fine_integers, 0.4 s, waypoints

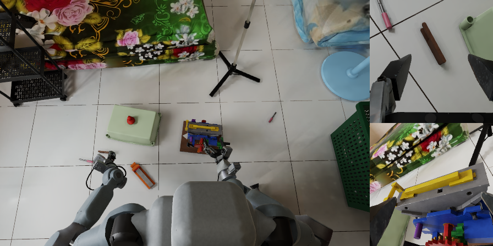R 400 -95 265, 91 26 -32, 8 -88 -47, 100. L 327 493 134, 49 39 -78, 80 -56 22, 67. Camera 59 51 1515, 32 0 -95, 0 -100 0
40001,-9522,26536,-22273,2754,-14786,9995,32683,49271,13391,-24899,-14234,-9949,6702

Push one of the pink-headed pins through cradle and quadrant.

39992,-9521,26529,-22274,2767,-14780,10100,31298,58642,7938,-21611,-17646,-5250,6811
